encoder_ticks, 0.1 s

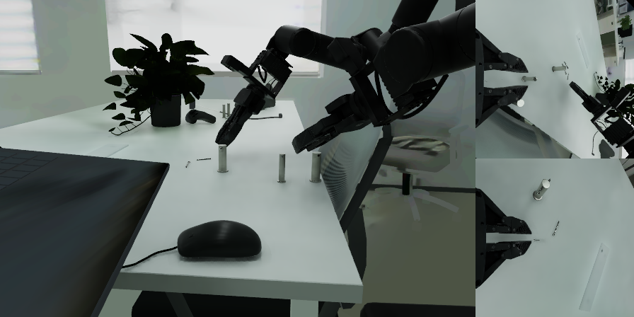R joints -21 -25 21 -98 -22 66 11, 552 -178 48, 53 28 -80, 47 -88 0, 16. L joints -18 64 -65 -128 48 18 20, 347 66 93, 58 -58 -57, -70 -71 0, 30. Camera 399 873 258, 10 -97 -24, -99 -10 0
1810,1764,2282,935,1800,2799,2170,16,1844,2774,1314,589,2598,2256,2271,30

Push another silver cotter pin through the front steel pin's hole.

1807,1763,2282,935,1801,2800,2171,16,1844,2774,1314,589,2598,2256,2271,29
